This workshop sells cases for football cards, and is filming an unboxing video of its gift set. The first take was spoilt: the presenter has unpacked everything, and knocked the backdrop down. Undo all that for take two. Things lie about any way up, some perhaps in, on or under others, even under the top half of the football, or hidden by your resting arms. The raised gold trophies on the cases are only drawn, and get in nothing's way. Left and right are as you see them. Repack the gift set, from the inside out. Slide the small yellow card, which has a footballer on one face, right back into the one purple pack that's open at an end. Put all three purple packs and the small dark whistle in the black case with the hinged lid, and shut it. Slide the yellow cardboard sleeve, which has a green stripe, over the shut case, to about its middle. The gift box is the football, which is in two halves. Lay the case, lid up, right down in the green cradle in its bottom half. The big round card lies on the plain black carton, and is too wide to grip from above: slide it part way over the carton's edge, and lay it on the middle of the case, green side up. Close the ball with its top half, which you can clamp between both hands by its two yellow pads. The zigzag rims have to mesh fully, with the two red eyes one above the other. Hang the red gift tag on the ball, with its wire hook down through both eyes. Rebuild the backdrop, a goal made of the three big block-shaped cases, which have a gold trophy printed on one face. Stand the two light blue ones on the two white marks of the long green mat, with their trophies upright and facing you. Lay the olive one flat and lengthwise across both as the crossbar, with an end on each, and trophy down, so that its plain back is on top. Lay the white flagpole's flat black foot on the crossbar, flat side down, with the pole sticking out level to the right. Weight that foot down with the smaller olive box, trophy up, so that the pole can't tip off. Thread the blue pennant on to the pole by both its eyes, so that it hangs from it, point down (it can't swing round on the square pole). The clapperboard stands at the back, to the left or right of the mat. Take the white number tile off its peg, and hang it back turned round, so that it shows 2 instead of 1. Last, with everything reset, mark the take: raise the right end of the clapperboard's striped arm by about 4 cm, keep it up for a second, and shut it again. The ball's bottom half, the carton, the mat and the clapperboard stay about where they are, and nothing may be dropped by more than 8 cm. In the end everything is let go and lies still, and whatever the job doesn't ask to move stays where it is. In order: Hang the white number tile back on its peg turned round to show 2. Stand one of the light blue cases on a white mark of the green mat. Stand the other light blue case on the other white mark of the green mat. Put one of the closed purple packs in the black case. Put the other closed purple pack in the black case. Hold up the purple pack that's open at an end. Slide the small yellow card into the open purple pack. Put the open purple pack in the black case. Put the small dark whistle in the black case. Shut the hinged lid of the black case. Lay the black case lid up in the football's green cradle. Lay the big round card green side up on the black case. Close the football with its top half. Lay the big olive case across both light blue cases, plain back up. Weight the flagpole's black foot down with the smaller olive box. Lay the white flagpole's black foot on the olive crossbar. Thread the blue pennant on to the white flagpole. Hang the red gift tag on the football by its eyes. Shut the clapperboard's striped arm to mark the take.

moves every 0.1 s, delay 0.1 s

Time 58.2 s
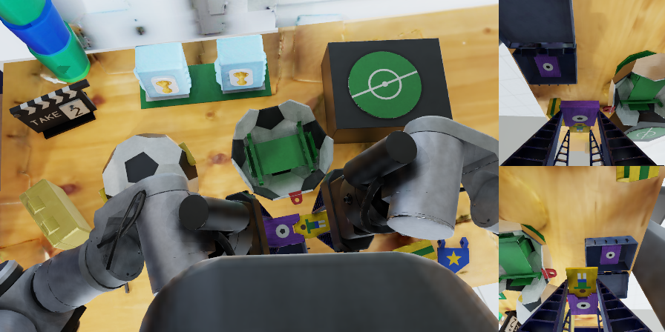C575 R522685271480598497517500402039e600624249 L505685267539592509479499598047e422650237

R495500499e498496507
R496500499
R495500499
R493500499
R495500499
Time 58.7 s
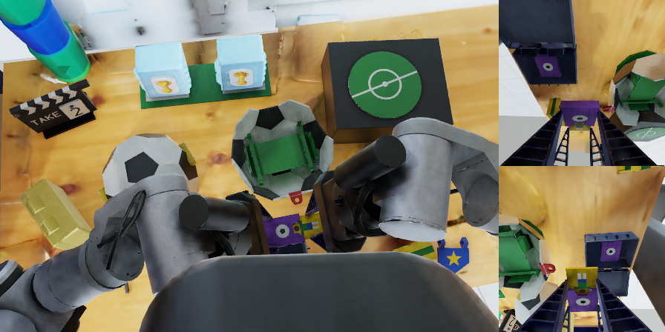C575 R520685270480598497518500402039e599624251 L505685267539592509479499598047e422650237

R496500499
R495500499
R493500499
R495500499
R498500500e498496505
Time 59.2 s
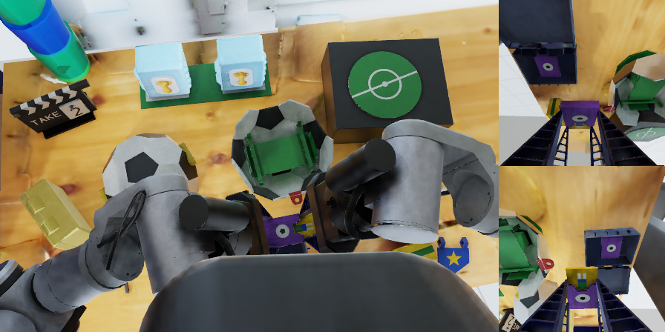C575 R517685270480598497518500402039e597625252 L505685267539592509479499598047e422650237

Re500496504
hold
hold
hold
R499500500500500500514
R499500500500500500514
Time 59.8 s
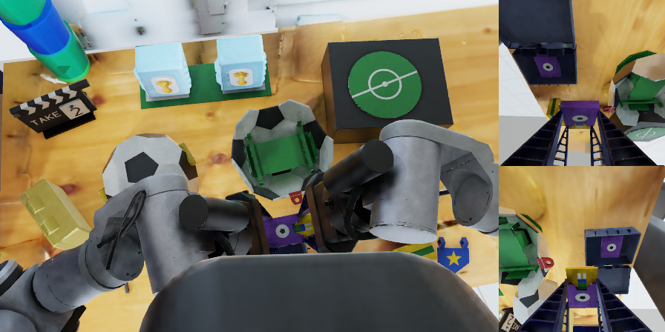C575 R517685270480598497518500402039e597624253 L505685267539592509479499598047e422650237

R500500500500500500512
hold
hold
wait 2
R508501502
R517502504
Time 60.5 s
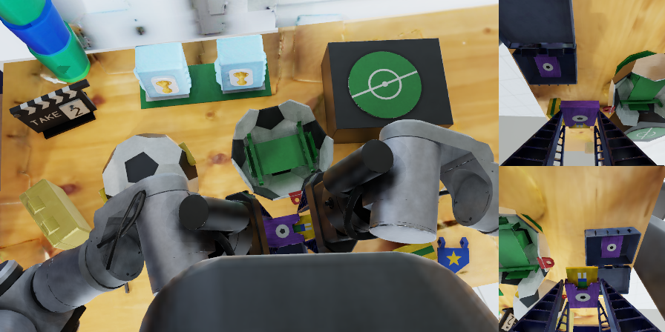C575 R518685270479598497518501402051e598623252 L505685267539592509479499598047e422650237

R524503505
R524503506
R513502513
R502502520
R493501519
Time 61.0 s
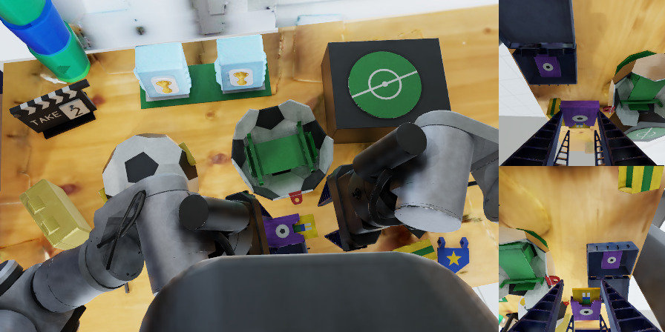C575 R526686275480598497518500402051e602620250 L505685267539592509479499598047e422650237

R491501514
R490500505
R490500500
R493500499
R497500500
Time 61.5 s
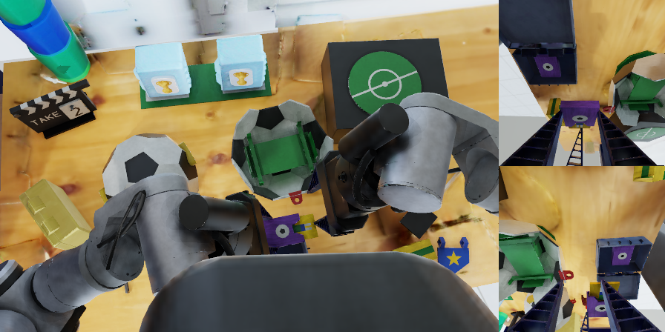C575 R521686278480598497518500402051e598622253 L505685267539592509479499598047e422650237

hold
hold
R498500499
R495500499
R493500499
R495500499
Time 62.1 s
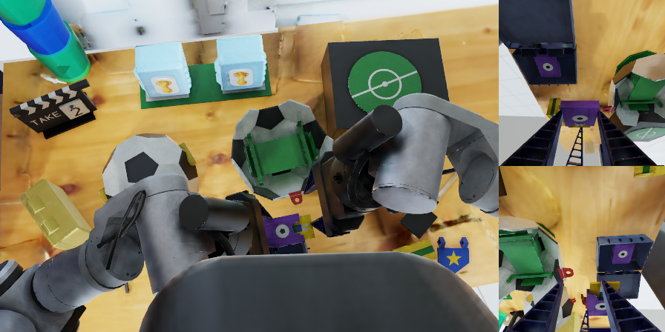C575 R519686278480598497518500402051e597622254 L505685267539592509479499598047e422650237

R496500499
R495500499
R494500499
R496500499
R496500499
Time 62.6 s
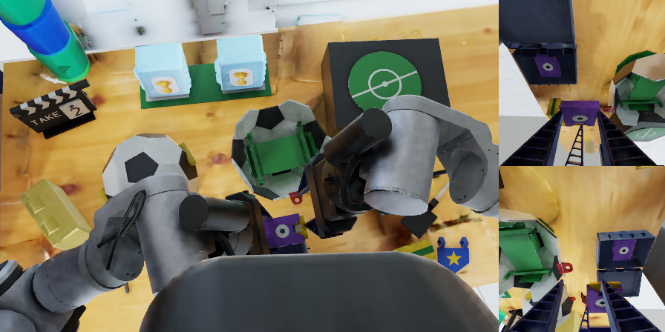C575 R517686277480598497518500402051e595623256 L505685267539592509479499598047e422650237

R494499499
R493499498
R496500499
R496500499
R495500499
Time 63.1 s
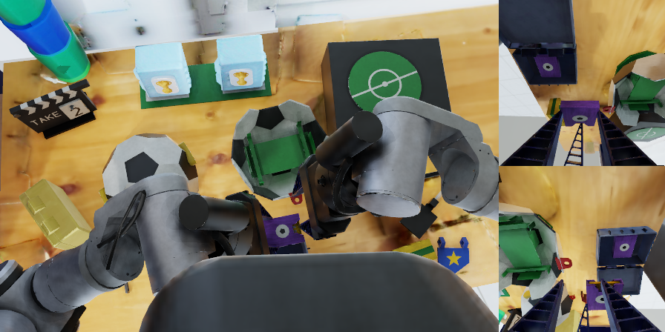C575 R515686277480598497518500402051e593624257 L505685267539592509479499598047e422650237

R493500498
R500500500
R500500500
hold
hold
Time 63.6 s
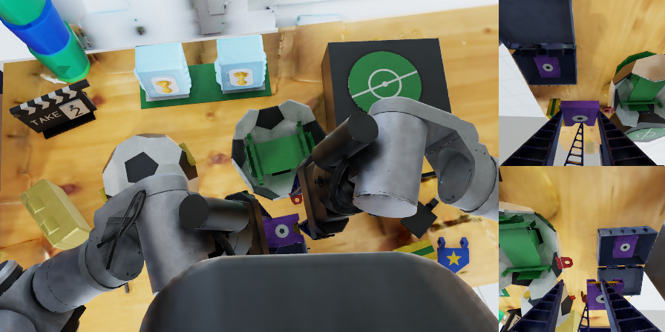C575 R515686277480598497518501402051e593624257 L505685267539592509479499598047e422650237

hold
R506499497500500500512
R514498495500500500512
R513498485500500500507
R508499477
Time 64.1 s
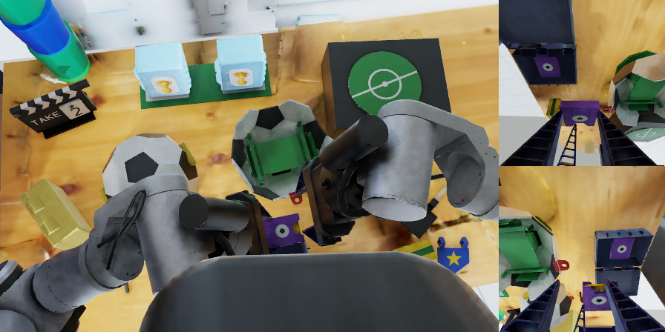C575 R518686274480598497517501402063e595624255 L505685267539592509479499598047e422650237

R494499480
R484499489
R481499495
R484499497
R492500499500500499460
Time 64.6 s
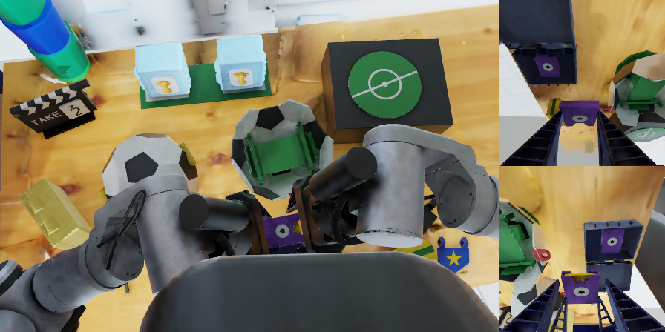C575 R511685268480598497518500402063e593626255 L505685267539592509479499598047e422650237

R498500500500500499460
R502500501500500500460
R502501500500500500460
R501501500500500500460
R501500500500500499460
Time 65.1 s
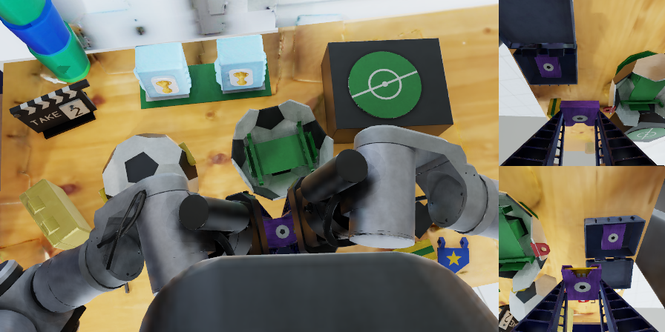C575 R511685268479598497518501402048e591627256 L505685267539592509479500598047e422650237

hold
hold
hold
hold
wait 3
L499500500500500500516
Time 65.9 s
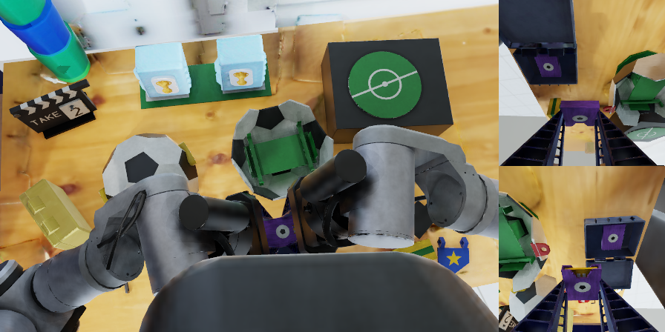C575 R511685268480598497518501402047e591627256 L505685267539592509479500598047e422650237

L499500500500500500516
L500500500500500500514
hold
hold
hold
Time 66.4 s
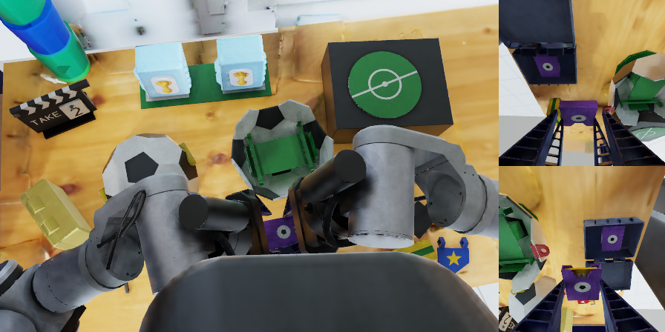C575 R511685268480598497518500402047e591627256 L505685267539592509479499598062e420650238

hold
L490492498500500500480
L480483496500500500480
R502509492 L470491497500512502489e465479511
R504517484 L465503497500525504500e457470516
R507529471499498500490 L461515503502528506500
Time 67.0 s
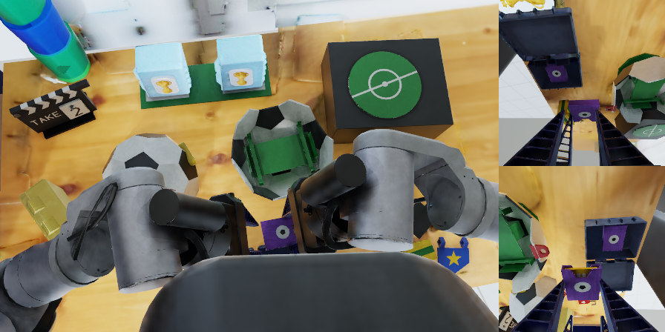C575 R511689266480598497517501402047e592628253 L494682265537593501498499600043e412645240

R508536467 L465520502501529506500
R509538463499498499490 L461526500502529507500
R508536465 L456529500504529508500e477477505
R505532475 L456528497503529510500e482478507
R504530485 L458526499504528512500
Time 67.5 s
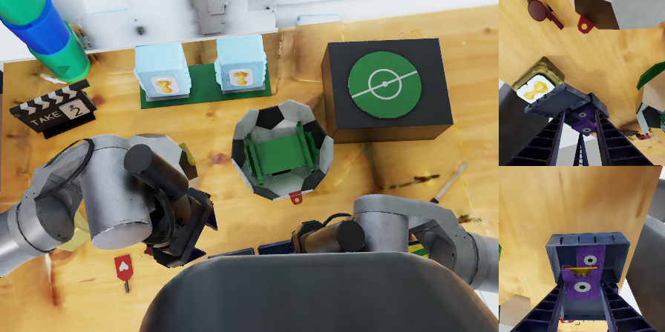C575 R514706252480598497520501402047e596634242 L474695265522597490552497585043e399634242

R502523495 L458525497506527511500
R500517496 L454525496507527510500
R500509498500500500514 L460522495507522508500
R500503497500500499508 L466519494506518506500
R499500498500499500506 L476513494504513503500
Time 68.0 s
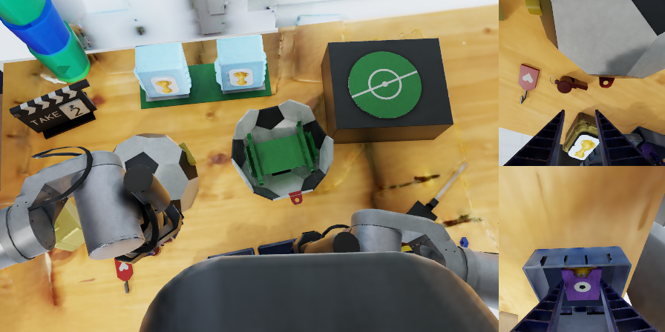C575 R515713251481598498519501402055e596636239 L453706264502600498584499555043e393628241

L483509495503508502500
L493504497501504501500
L498501498
hold
hold
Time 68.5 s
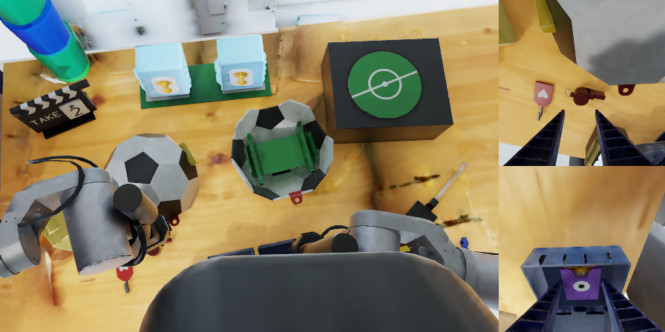C575 R515713251481598497520501402055e596636239 L449708263500600500588500548043e390626238

hold
L501502499502505500500
L501505498503510501500
L502506496503513501500
L503507497503513501500
L503511498502509501500
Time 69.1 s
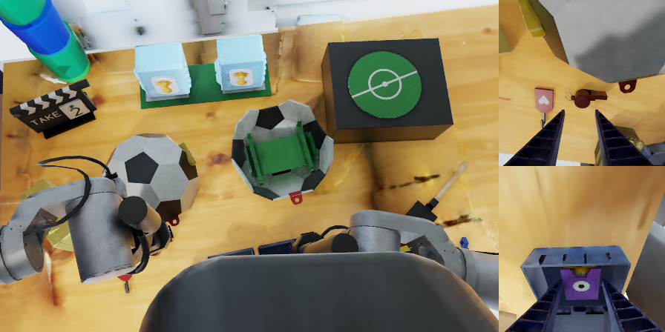C575 R515713251481598497520501402055e596636239 L449711263499600504594500533043e390627238

L502516499501504500500
L501516500
L500513499
L500507499500500500460
L500503499500500500460
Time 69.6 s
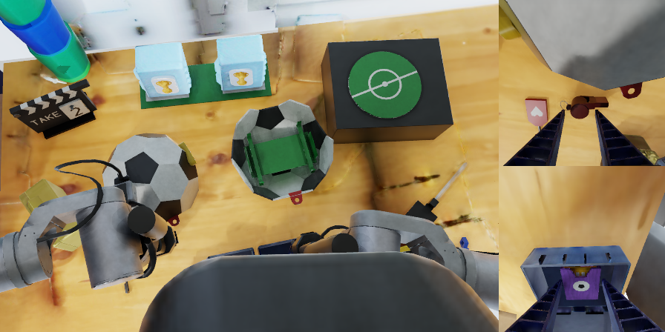C575 R515713251481598497520501402055e596636239 L449717263499600506595499530028e392629238

L501501499500500500472
L501501499500500500477
L501501499499500500477
L501501499499500500477
hold
hold
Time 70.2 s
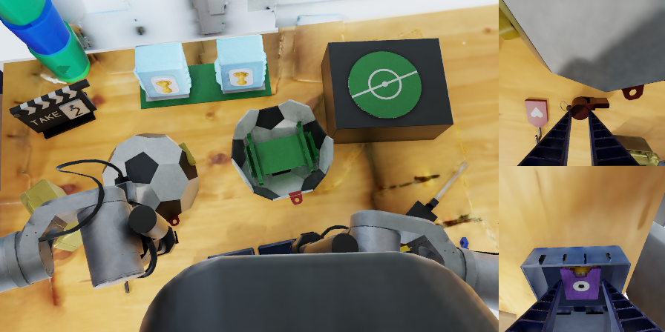C575 R515713251481598497520501402055e596636239 L449717263499600505595500530023e392629238

hold
hold
R503487501 L506488500
R506475501 L511476501500501498490
R512471509501488499500 L537473508502503495490
R519474514502475498500 L554477511503503493490
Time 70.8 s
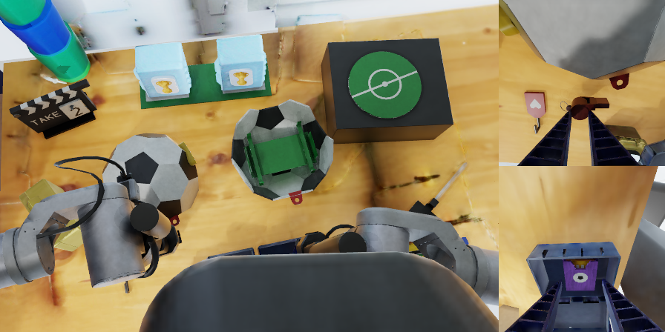C575 R517706249481598494528499404055e598632241 L454710264500600505596498529023e395630242

R523481521504471498500 L569481512502505491490
R523487519503470498500e506480514 L566484512502505492490
R525490521503470498500e506481511 L567486510502505491490
R528490523504470498500 L566487506502505490490
R533488526505470498500 L563490494502504491490e539516508
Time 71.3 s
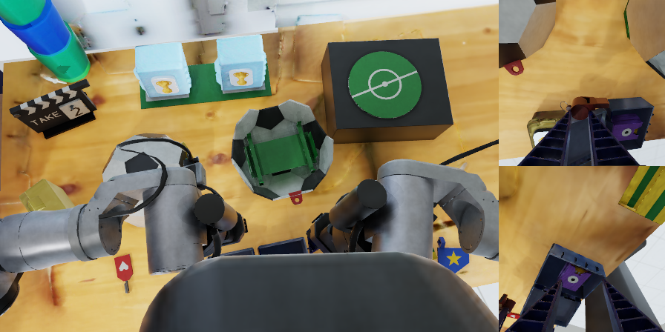C575 R530699258489599491576502435055e602620249 L490702268518598508596481520023e415637252

R534487526505470498500 L559493483502503493490
R535487527506471498500 L545500478499499503490
R535487526506470498500 L532506481498496513490
R534488524505471498500 L518511491499497510490
R531489523505472497500e508486495 L506515498500499504490e511491511
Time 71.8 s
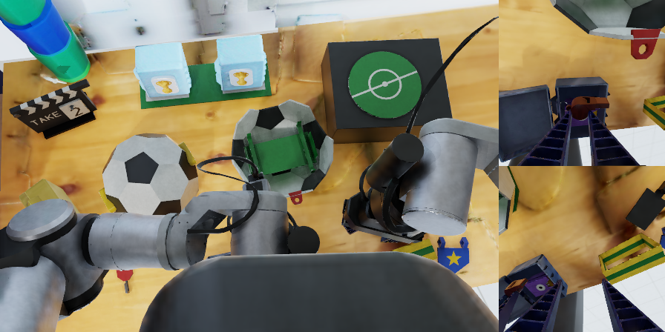C575 R548692270496600495599503487055e607607250 L511702260512599508597486521023e435641256

R526491519504476497500e506490495 L498510501e498487514
R522492515503480498500 L498503502
R516494510502486499500
R510496509502491499500
R504498505501496499500 Le499491509
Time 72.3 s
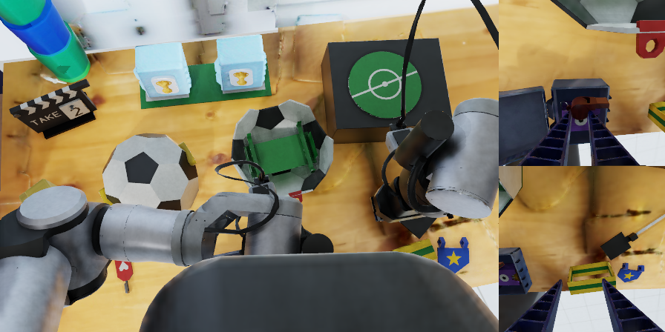C575 R558689276500600499598500521055e610602249 L510705260511599508597488522023e438638259

R502499503 Le499491509
L499500502
hold
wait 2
L500507500501501500490
L502514500502501501490
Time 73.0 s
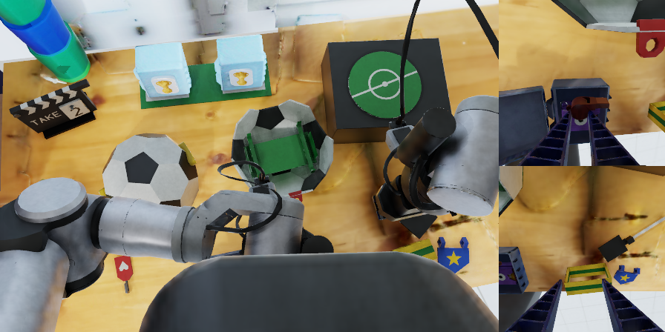C575 R559689277500600500598500522055e610601249 L511706261511599509597487521023e438637261

L501519499
L501520498
L499518499e500501499
L500514498e501500500
L500507500500501500514
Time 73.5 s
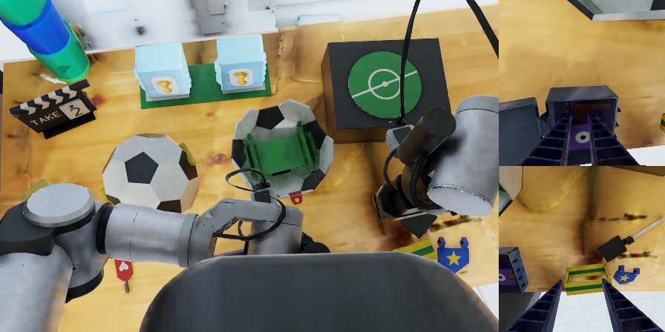C575 R559689277501600500598500522055e610601249 L511714260510599510597488521023e438638259

L500502500500501500510
L501500499500500500508
hold
hold
hold
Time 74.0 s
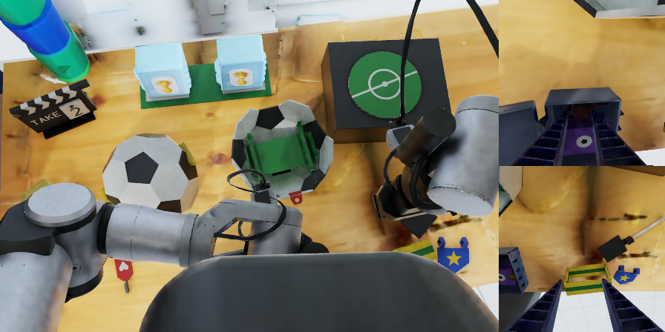C575 R559689277501600500598500522055e610601249 L511715260510599510597488521033e438637260

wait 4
L499487499
L497474497
L503457500493498495467
L507448503485495491467
L512444511479491488481
L514445512476490486500
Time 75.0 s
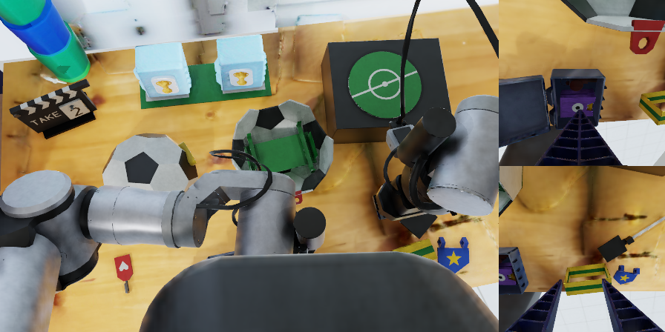C575 R559689277501600500598500522055e610601249 L513694259520598490594484529000e434633263

L510447517476490483500
L505449517476491481500
L492454519480495477500
L481457520485499473500
L468470519492501471500
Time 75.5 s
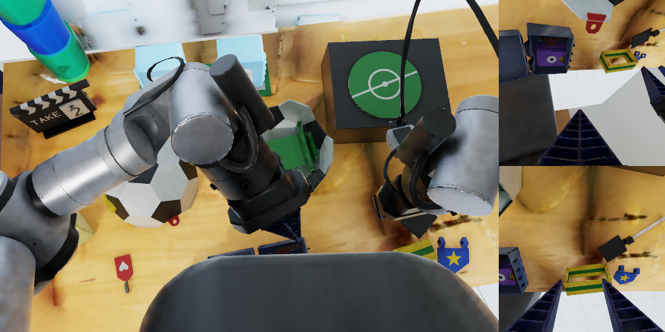C575 R559689277501600500598500522055e610601249 L512669266554572457582465545000e422633260

L462481516499502470500
L458502507506501471500
L459515501511500472500e467516456
L460529494515499475500e472516450
L461537492519497477500
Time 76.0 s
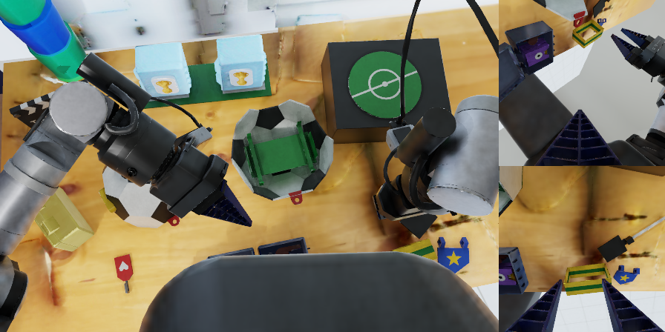C575 R559689277501600500598500522055e610601249 L492670269583542462554422531000e407640241

L462542487521497480500
L461544485523496482500
L463542484526496488500
L465541483528495494500
L470535485529495501500
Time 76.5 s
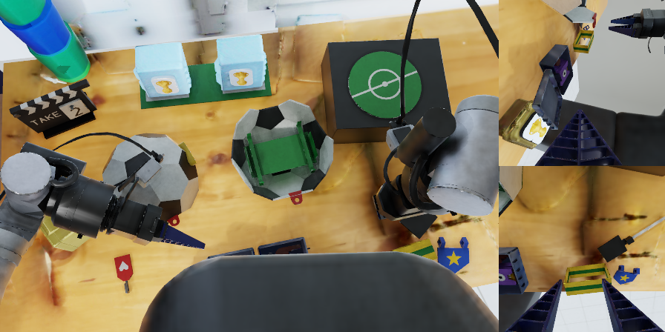C575 R559689277501600500598500522055e610601249 L474691261594530482528405488000e401645218

L473531484527494506500
L485524487523495506500
L494522489518496505500
L506513496510498502500
L512507499
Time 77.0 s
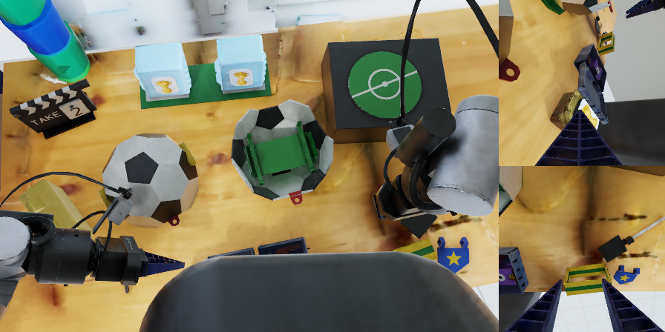C575 R559689277501600500598500522055e610601249 L468705255591541502538417459000e400645200

L509502502
L503500501
L500499502
L500499502
L500499502
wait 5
L502505504500501504500
L504511507500501509500
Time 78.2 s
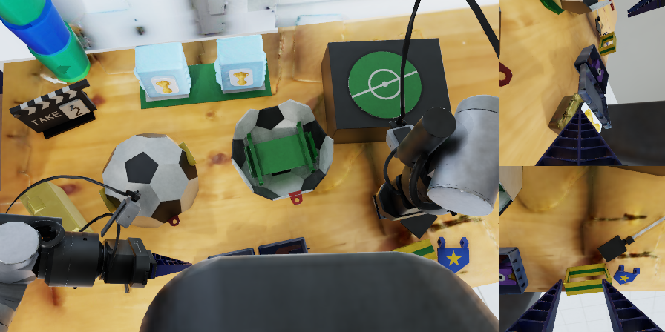C575 R559689277501600500598500522055e610601249 L470706256590543502540418459000e402646200

L507511507501502510500
L508511505501503508500
L511509503500502504500
L513508501
L512507499
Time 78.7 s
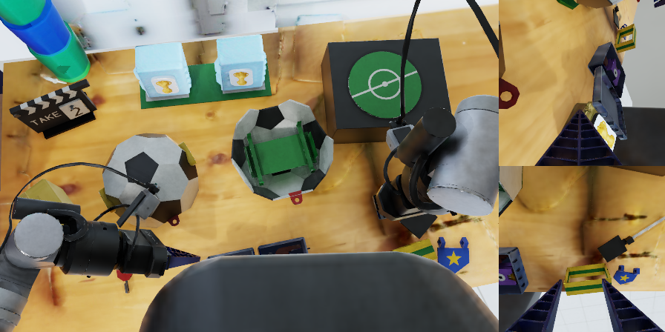C575 R559689277501600500598500522055e610601249 L475711259585553500548423457000e402647203

L510507499
L506496499500500501500
L504485499500500502500
L504479499501500503500
L505479499501500503500
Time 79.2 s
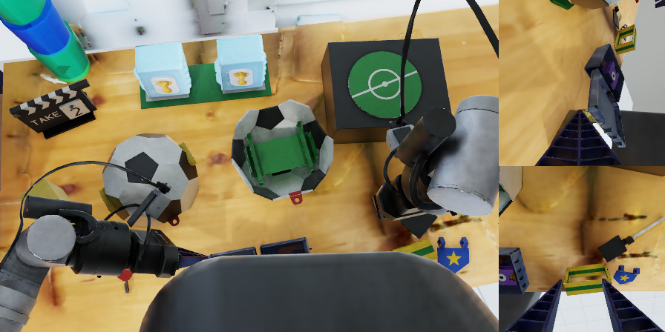C575 R559689277501600500598500522055e610601249 L478708259583555500550425458000e402647203

L509477498500500504500
L512475498500500505500
L518474498501500506500
L521476498501500506500e504504505
L525478499501501507500e509508512
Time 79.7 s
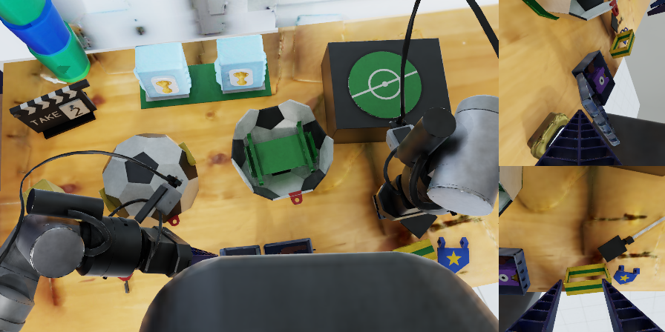C575 R559689277501600500598500522055e610601249 L484697259577564502559430459000e401646204

L526481501501501508500
L529484503501502509500
L529488504500501509500
L531492504501501508500
L531497504501502509500
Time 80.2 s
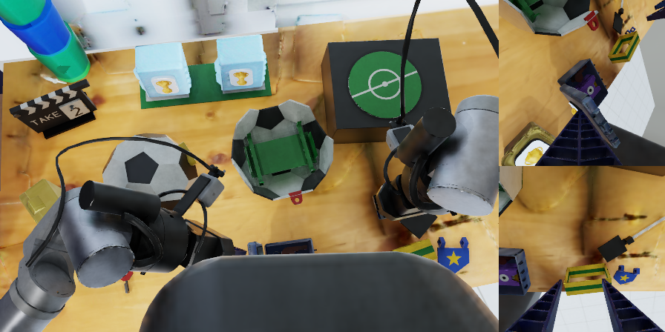C575 R559689277501600500598500522055e610601249 L497691261565576502570441460000e410650216

L531502503500502509500
L529507504500501509500
L526513503500501509500
L525516503500501508500
L522520502499501508500
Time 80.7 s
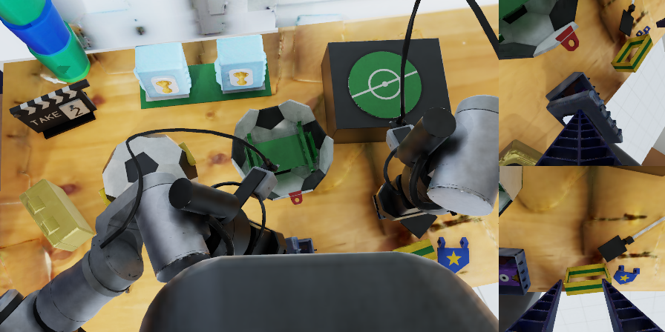C575 R559689277501600500598500522055e610601249 L511695263552585502578453459000e424654230

L519523502499501508500e519495524
L513522501499500507500e511493523
L507520502500501507500
L505517501500501505500
L505514500500500504500
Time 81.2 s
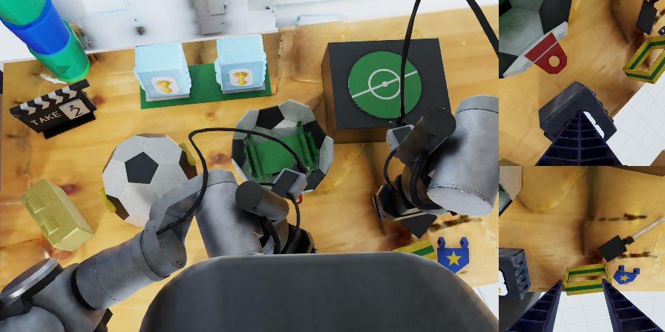C575 R559689277501600500598500522055e610601249 L518704264543590501583462458000e432653238

L501509499e501496508
L500503499e497496507
L498501500
hold
hold
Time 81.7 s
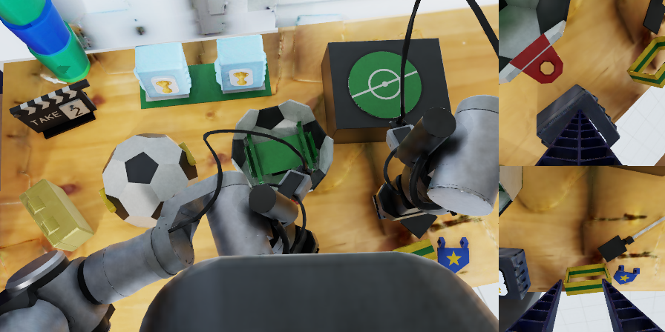C575 R559689277501600500598500522055e610601249 L519706264541591501583464459000e431652238

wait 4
L495491501499496499500
L491481501498491497500
L481484503495480494500
L473492504493472492500e468505469
R489504497500501500540 L467500504493468493500e467505460
R478507494500501501540 L468501504493468493500
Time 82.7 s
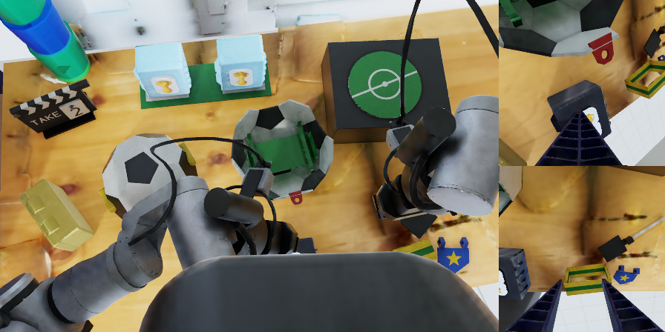C575 R558689277501600500598499520068e608604251 L508701266547588510588453496000e423653229

R461512487500501501535 L468502503492468494500
R452514485500502500516 L466502504491468496500
R444516482499501501506 L466502503490469497500
R445516483499502501500 L464503504489469498500
R449515483499502500500 L463503504489468500500
